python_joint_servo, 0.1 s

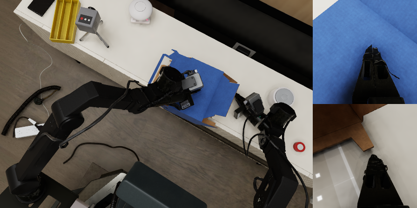R joints 8 144 -123 -8 45 -36, 595 -115 14, 42 83 -37, 90 -44 2, 0. L joints -33 119 -85 -24 -2 19, 510 14 111, 62 -57 -54, -67 -74 0, 0. Camera 277 43 869, 15 9 -98, 51 -86 0
right.servo_j([0.134, 2.510, -2.142, -0.134, 0.782, -0.622])
right.gripper.move(0.000)
left.servo_j([-0.571, 2.079, -1.480, -0.425, -0.043, 0.339])
left.gripper.move(0.000)

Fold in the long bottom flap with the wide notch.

right.servo_j([0.165, 2.518, -2.153, -0.136, 0.764, -0.574])
left.servo_j([-0.568, 2.086, -1.468, -0.418, -0.036, 0.342])
